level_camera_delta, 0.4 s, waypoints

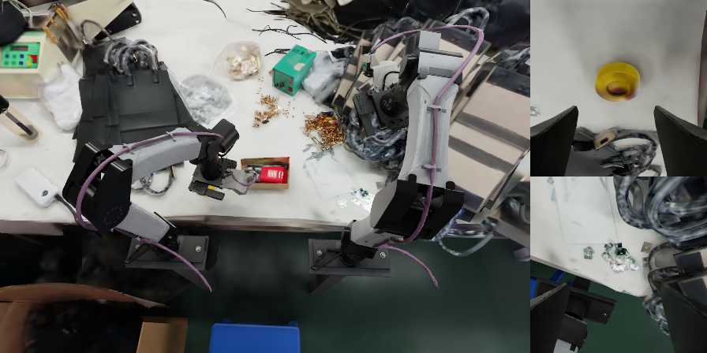R 273 588 440, -11 93 35, 95 0 31, 86. L -192 787 399, 0 100 -1, -30 -1 -95, 73. Camera 838, -1 88 47, 100 2 0

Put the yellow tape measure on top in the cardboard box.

R500500500500500500501 L500529497500500500501
